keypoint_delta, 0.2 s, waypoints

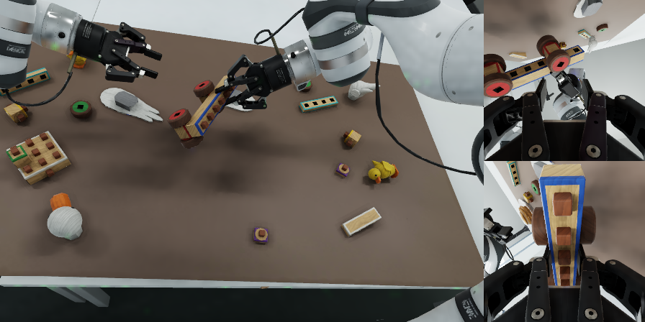R 48 562 531, -84 50 -20, 53 76 -37, 32. L -114 524 567, 95 32 0, 7 -23 97, 48. Camera 714, 14 84 53, 99 -16 0

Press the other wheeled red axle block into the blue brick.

R540493460547576510514515521 L497495496500499496501497505
